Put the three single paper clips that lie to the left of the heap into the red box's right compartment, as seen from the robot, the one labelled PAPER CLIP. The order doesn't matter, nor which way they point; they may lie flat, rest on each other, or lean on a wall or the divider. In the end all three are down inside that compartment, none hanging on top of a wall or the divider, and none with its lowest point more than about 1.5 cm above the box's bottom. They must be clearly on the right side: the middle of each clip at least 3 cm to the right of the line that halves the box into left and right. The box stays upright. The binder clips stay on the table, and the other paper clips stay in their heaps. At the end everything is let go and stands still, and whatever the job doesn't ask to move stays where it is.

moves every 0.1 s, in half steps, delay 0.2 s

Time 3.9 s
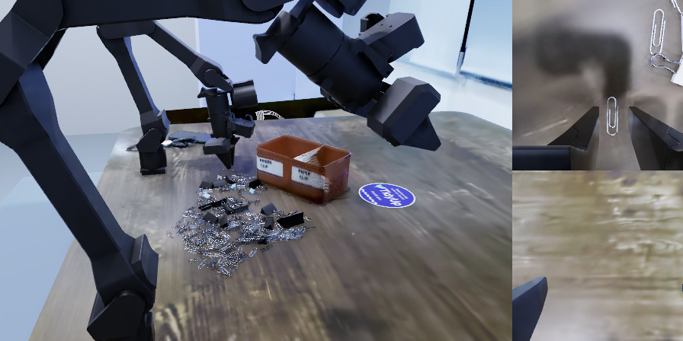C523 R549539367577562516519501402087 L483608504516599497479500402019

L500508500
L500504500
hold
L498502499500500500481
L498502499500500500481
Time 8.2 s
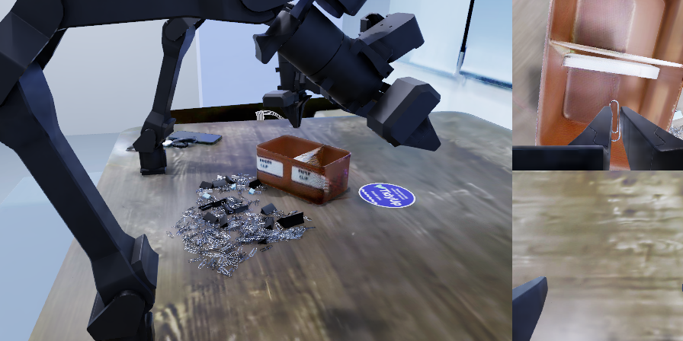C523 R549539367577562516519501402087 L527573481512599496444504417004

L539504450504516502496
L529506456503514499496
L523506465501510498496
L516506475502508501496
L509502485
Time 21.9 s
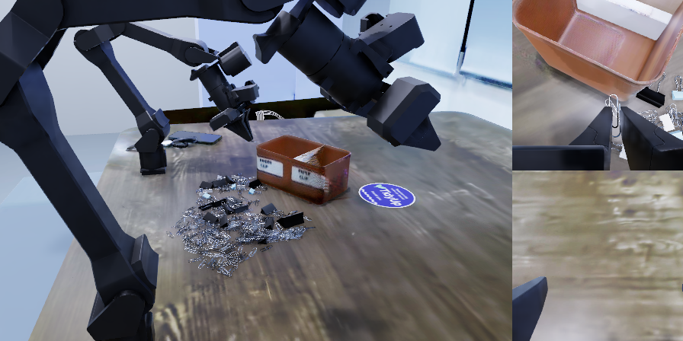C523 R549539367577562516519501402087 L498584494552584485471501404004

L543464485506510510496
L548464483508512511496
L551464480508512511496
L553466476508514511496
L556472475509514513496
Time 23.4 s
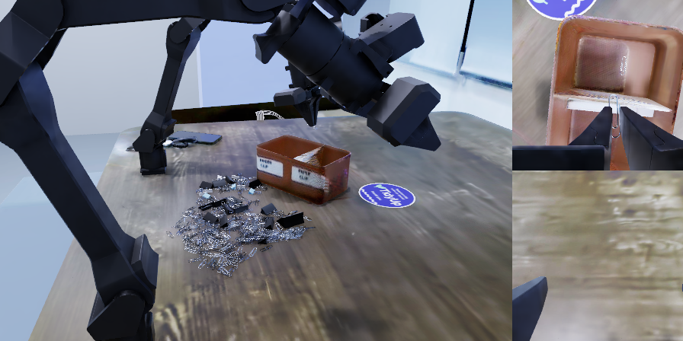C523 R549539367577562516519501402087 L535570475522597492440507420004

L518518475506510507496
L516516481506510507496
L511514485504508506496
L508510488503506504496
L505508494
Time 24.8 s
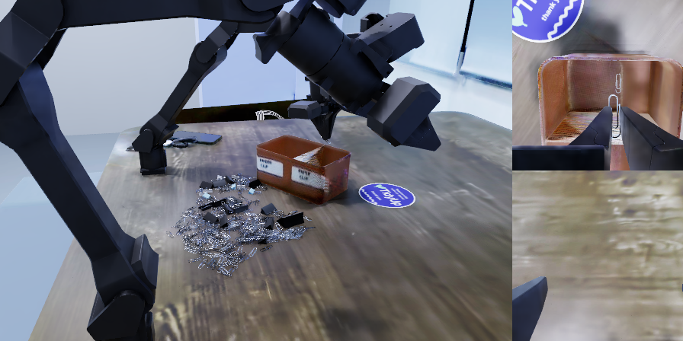C523 R549539367577562516519501402087 L541576468513599496431506428004

L488658501508500521496
L490574502504500511496
L500512500
L502494501
hold
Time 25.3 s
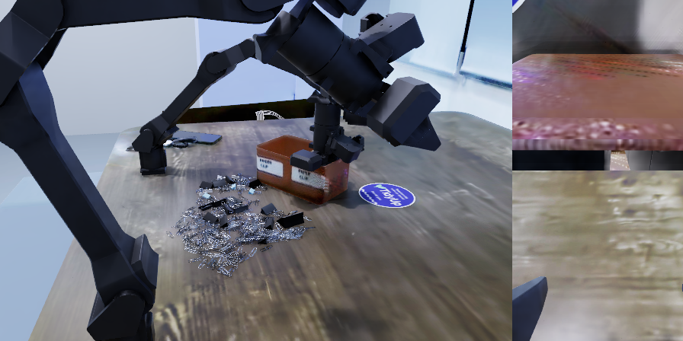C523 R549539367577562516519501402087 L540604468500600501431500428004

hold
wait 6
L498502499500500500515
L500502500500500500515
L500500500500500500514
hold
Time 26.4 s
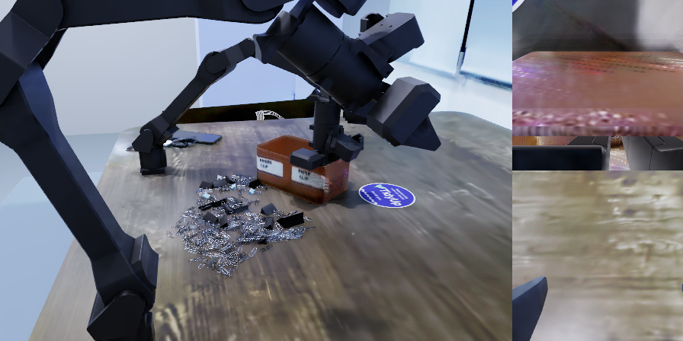C523 R549539367577562516519501402087 L540603468500600501431500428013

hold
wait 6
L494464488499500497500
L478388463495500491500
L459326447492500485500
L451348459493500488500
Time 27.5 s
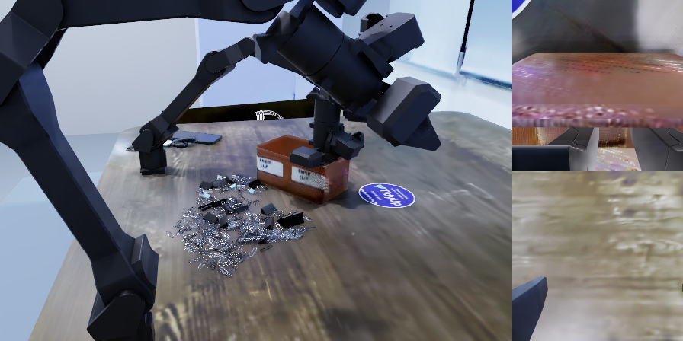C523 R549539367577562516519501402087 L539599466501600500431501428019

L471428482496500494500
L493486497
hold
hold
hold
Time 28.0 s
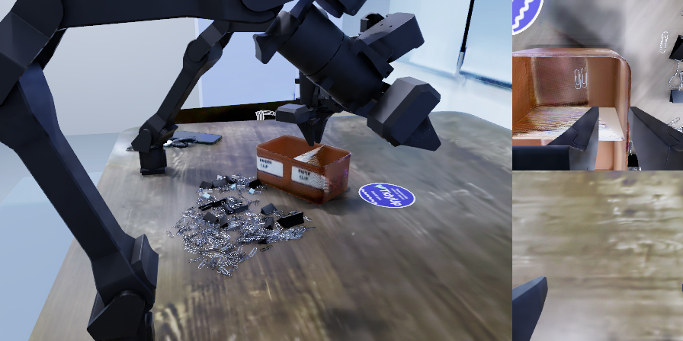C523 R549539367577562516519501402087 L533575460508600497431503428019

hold
L499500502
L496496503501496498500
L493492506503492495500
L488488507502488492500
L483484512501484489500
L478484518502482487500
L473486520501478485500
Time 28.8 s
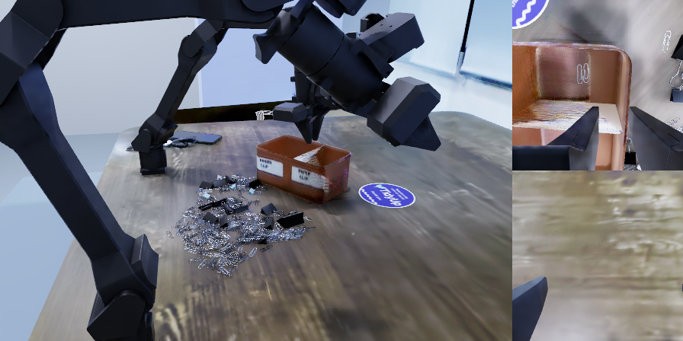C523 R549539367577562516519501402087 L531574461512599499435507424019

L469486523500476482500
L463490527498474481500
L458492529498472481500
L454496531496470480500
L452504537495468478500
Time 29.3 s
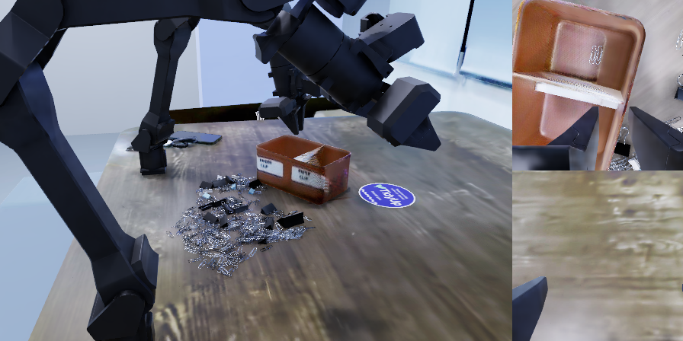C523 R549539367577562516519501402087 L523570466526597503453515413019

L451510539493468477500
L449514538493468477500
L448522540491470478500
L449526542489470477500
L453530540488472479500
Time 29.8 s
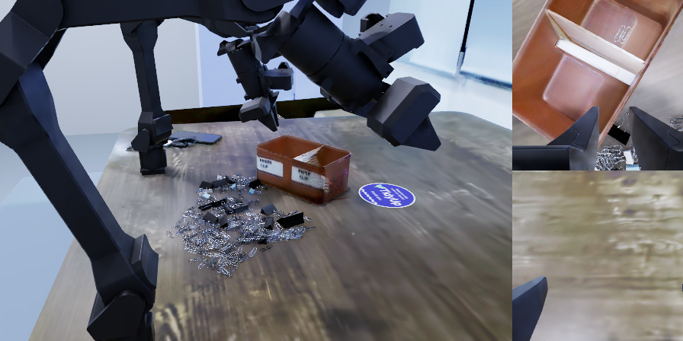C523 R549539367577562516519501402087 L511572475543590508481518403019

L453532538488472479500
L457536535488474479500
L463534531489476481500
L469534528490480484500
L474530523489484486500
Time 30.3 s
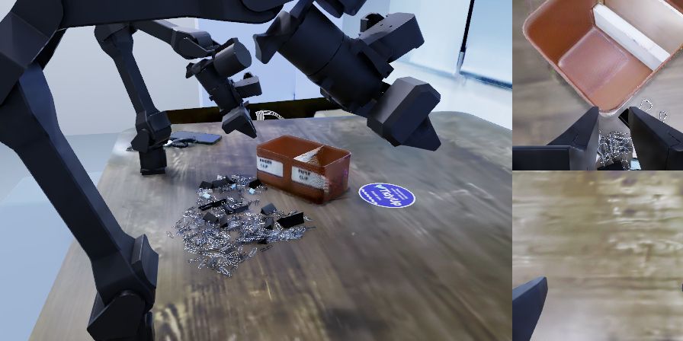C523 R549539367577562516519501402087 L499579484557581512507510401019

L480526519490486489500
L484520515494490490500
L491512509498494495500
L496504503
hold
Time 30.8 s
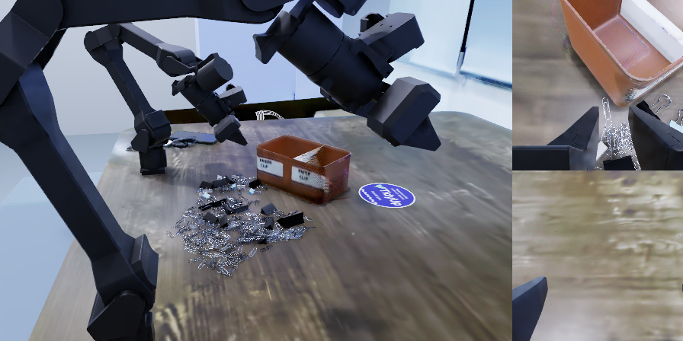C523 R549539367577562516519501402087 L493586489563576514520502402019

hold
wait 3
L503508499
L509528500
L515552501
L514568502
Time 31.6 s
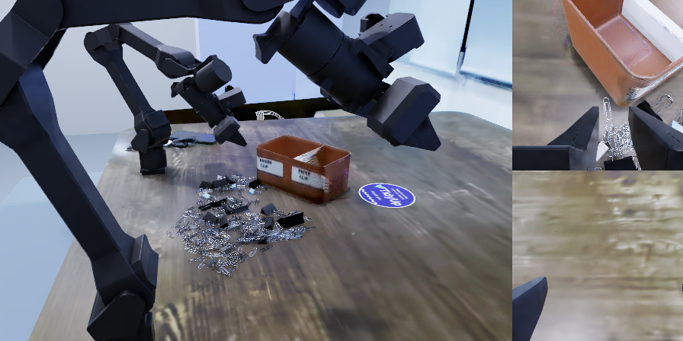C523 R549539367577562516519501402087 L493587489564576514520501402019

L509570504
L504560506
L502538505
L501516503
L500504500
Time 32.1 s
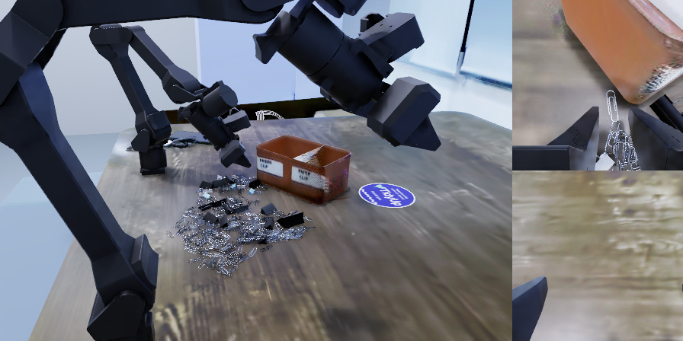C523 R549539367577562516519501402087 L496601490564576515521501402019

hold
hold
hold
hold
L504508502500498500494
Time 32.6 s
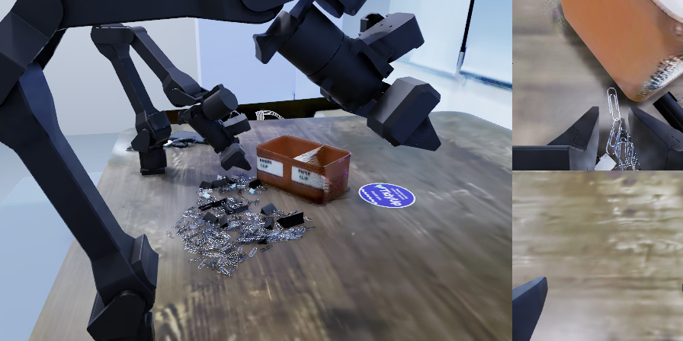C523 R549539367577562516519501402087 L496603490564576514520501402019

L511514501500498500494
L513518500500496500500
L513518502
L509514500
L504510500
L503508499
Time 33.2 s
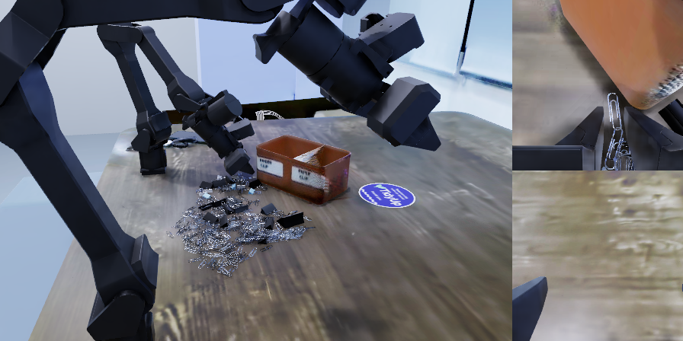C523 R549539367577562516519501402087 L498606491564576516523501403013

L503508499
L503506499
L501506498
L500508500
L500506500
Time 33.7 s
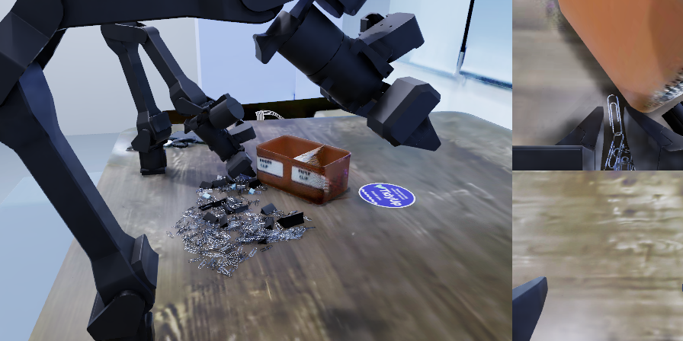C523 R549539367577562516519501402087 L499608491564576516523501403013

hold
hold
L500502500499500502486
L500502500499500502486
hold
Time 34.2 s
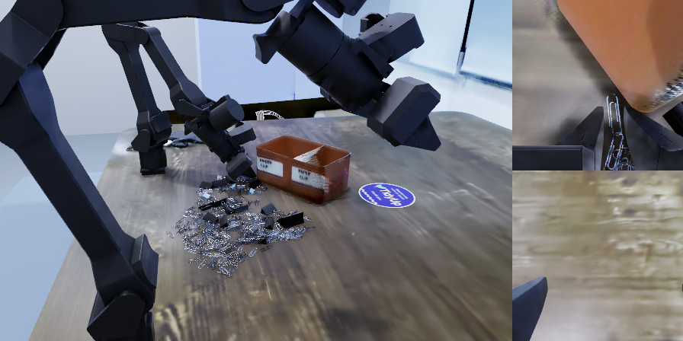C523 R549539367577562516519501402087 L499609491564575516523501403009

hold
hold
L496490503
L493478506
L493482506
L496478503
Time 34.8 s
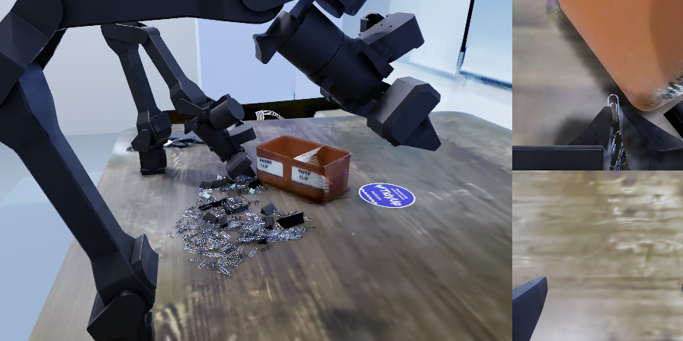C523 R549539367577562516519501402087 L498608491563576516523501403004

L492474503
L489470504
L492478503
L497478501
L499472502
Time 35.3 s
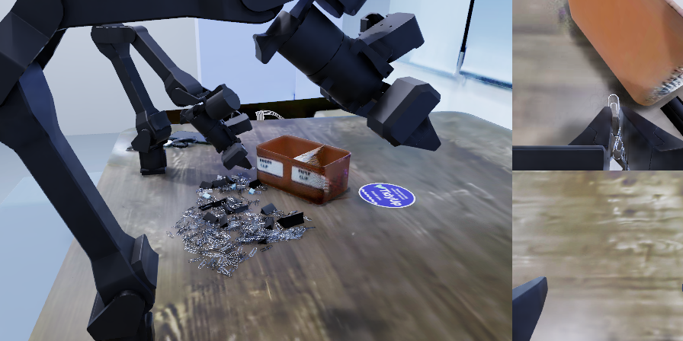C523 R549539367577562516519501402087 L496603492563576516522501403004

L500466500
L500468500
L498468499
L498472499
L499472502
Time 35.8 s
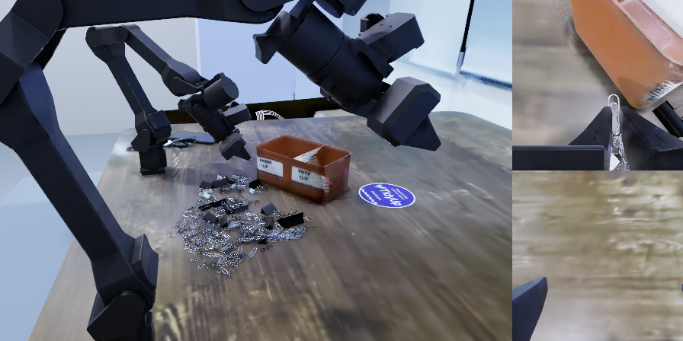C523 R549539367577562516519501402087 L495596492563576515522501403004

L499470502
L499466502
L498468499
L498468499
L498472499
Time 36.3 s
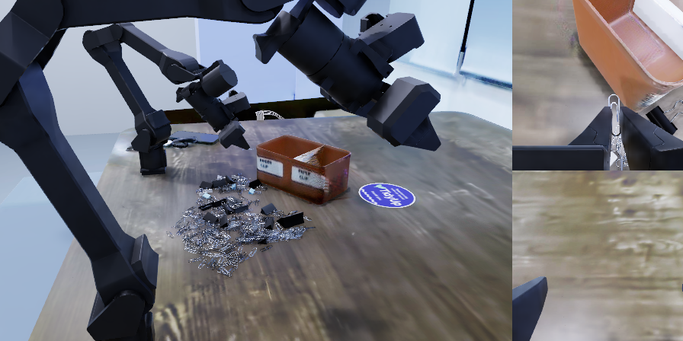C523 R549539367577562516519501402087 L495589492563576516523501403004

L500484500
L502492501
hold
hold
L503496499
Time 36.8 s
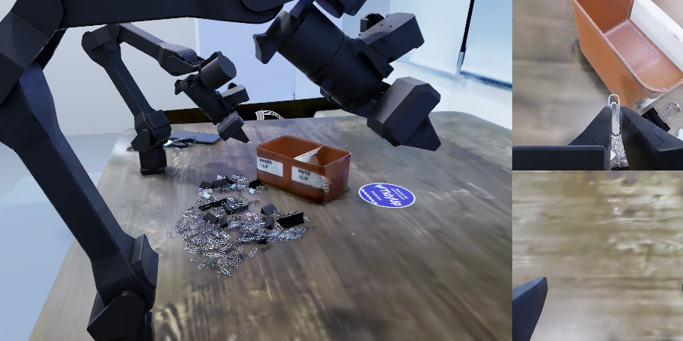C523 R549539367577562516519501402087 L495585492563576516523501403004

L506492496502502501496
L512484493505506504496
L519478489506510507496
L526472483508514511496
L531468481510516511496
L536466479511518514496
L541466475510520516496
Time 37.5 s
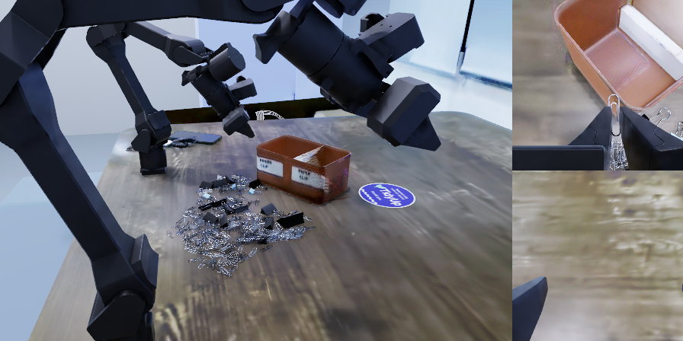C523 R549539367577562516519501402087 L499580489560579514515507401004

L545466475511522519496
L549466472511524519496
L553468472509526518496
L556474471508528519496
L558476472508530519496
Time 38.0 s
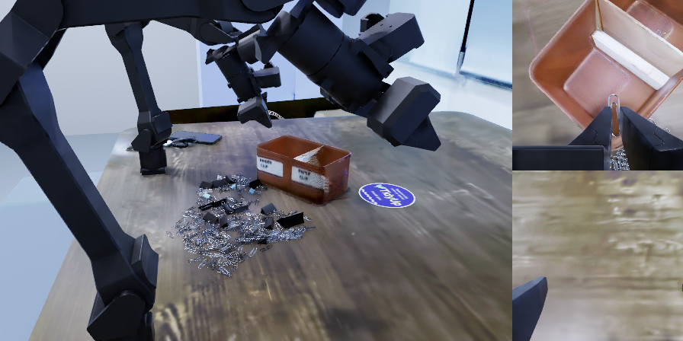C523 R549539367577562516519501402087 L510572483549586511495516401004

L558484472508530519496
L557490474507528519496
L554494475507528519496
L552500478505528518496
L549506481503528517496
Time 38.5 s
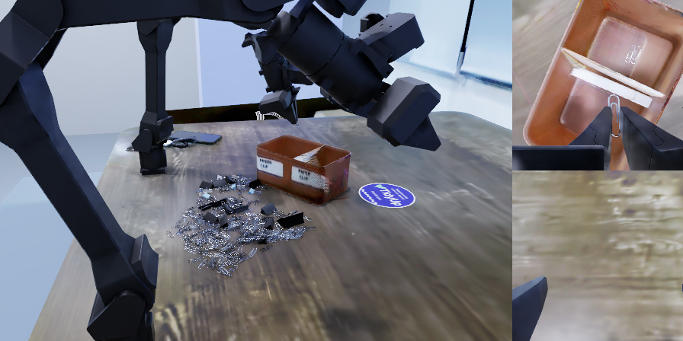C523 R549539367577562516519501402087 L525568476536593506467519407004

L545510484501528516496
L541512484501526516496
L535514488500524513496
L529514489498520513496
L526516492499518511496
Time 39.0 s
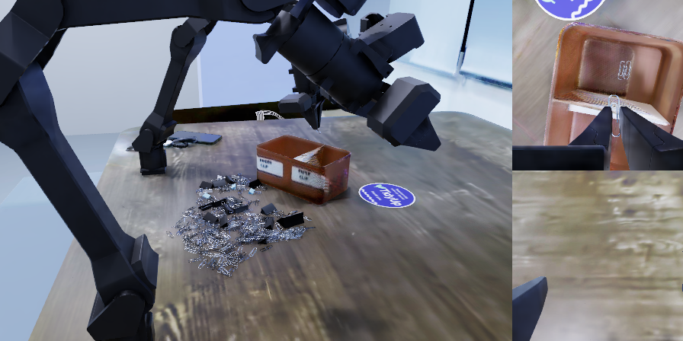C523 R549539367577562516519501402087 L536571472522597501444514418004

L521514492500516509496
L516514494499514506496
L510510498498510504496
L505506498
L504504502
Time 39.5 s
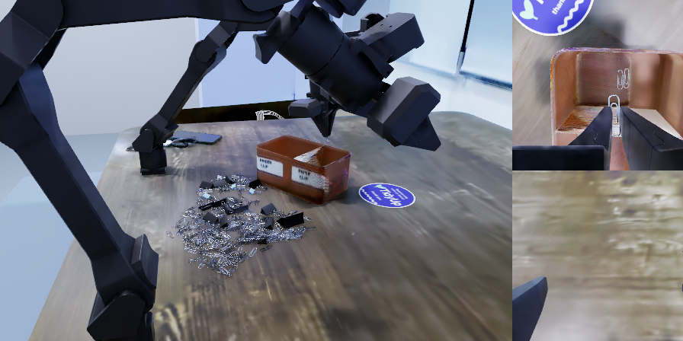C523 R549539367577562516519501402087 L541575470514599498432508427004

hold
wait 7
L505534498502500505496
L507610494506500516496
L499674497508500526496
L491656500505500522496
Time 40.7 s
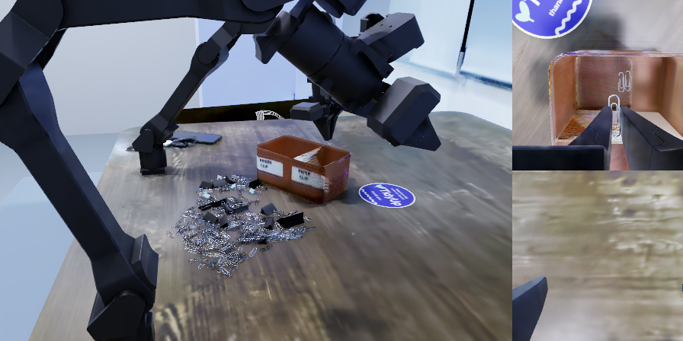C523 R549539367577562516519501402087 L542580470511599498431506428004

L493574501502500510496
L498512499
L503496499
hold
hold
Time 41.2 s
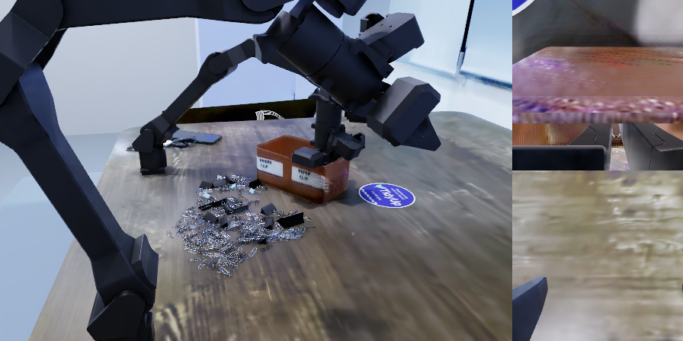C523 R549539367577562516519501402087 L541603470499600501431500428004

hold
L498500499500500500515
L500498500500500500515
L500500500500500500514
hold
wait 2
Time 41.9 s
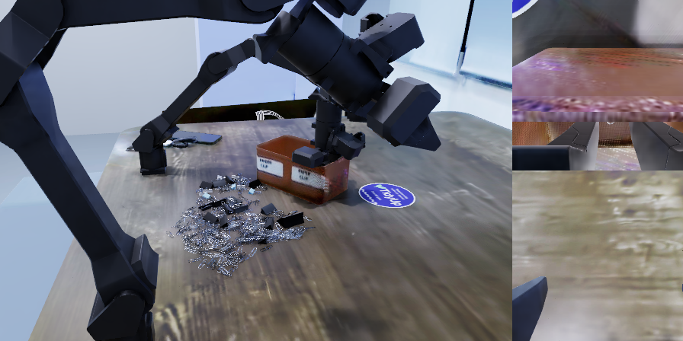C523 R549539367577562516519501402087 L541603470500600501431500428019

hold
L500488500
L500476500
L500468500
L500468500
L502470501
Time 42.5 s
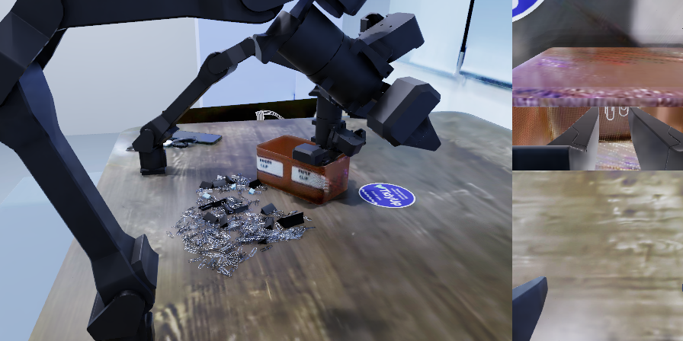C523 R549539367577562516519501402087 L541600470500600501431500428019

L501468498
L500470500
L498474499
L500474500499500497500
L502472501
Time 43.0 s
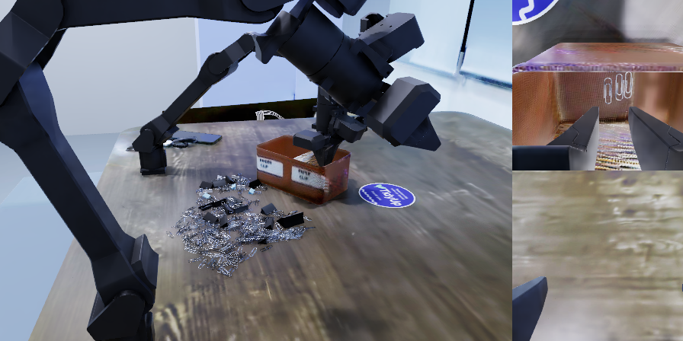C523 R549539367577562516519501402087 L541593470500600501431500428019

L502472501498500495500
L501468498497500492500
L500474500498500495500
L503472499499500493540
L500470500497500492540
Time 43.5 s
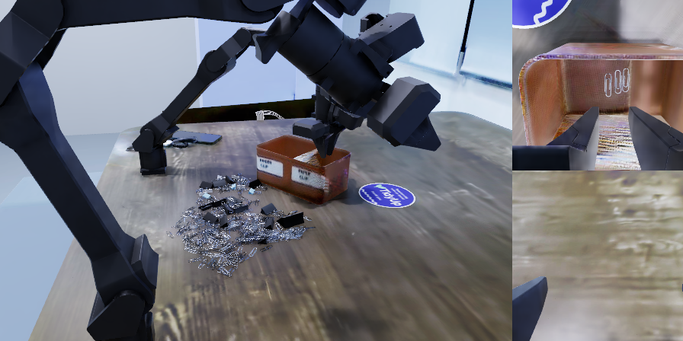C523 R549539367577562516519501402087 L542586470504600499431502428019

L500470500498500490540
L501470498498500490531
L502470501497500492517
L502468501497500492500
L500468500497500492500
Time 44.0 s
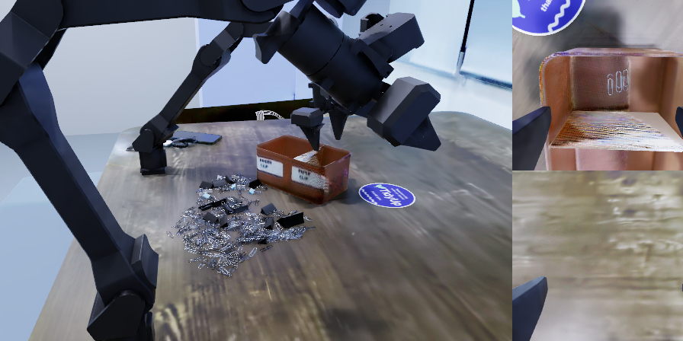C523 R549539367577562516519501402087 L542579470511599498431506428084

L501474498497500492500
L501486498
L502494501
hold
hold
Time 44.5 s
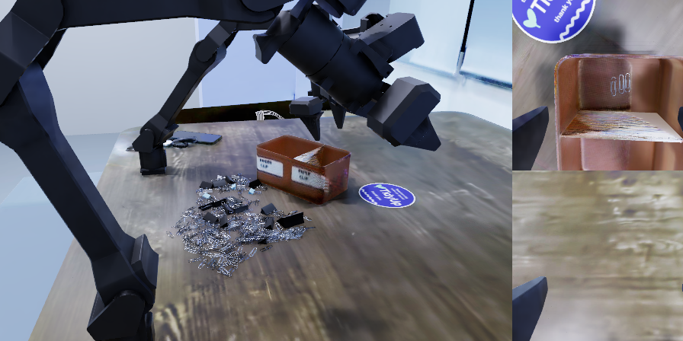C523 R549539367577562516519501402087 L542573470516599496432508428085

hold
hold
hold
hold
hold
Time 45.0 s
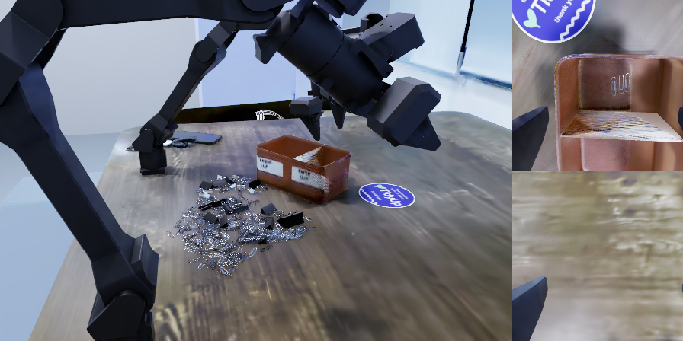C523 R549539367577562516519501402087 L542573470516599496432508428085

hold
hold
hold
hold
hold
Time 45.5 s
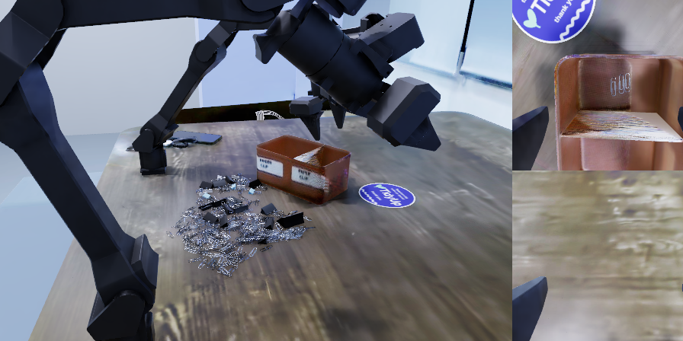C523 R549539367577562516519501402087 L542573470516599496431508428085

hold
hold
hold
hold
hold
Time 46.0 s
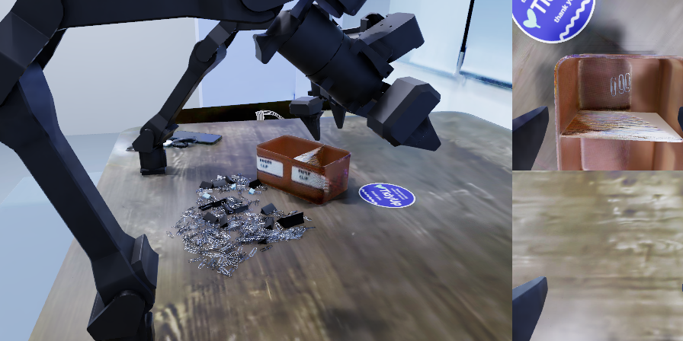C523 R549539367577562516519501402087 L542573470516599496431508428085

done
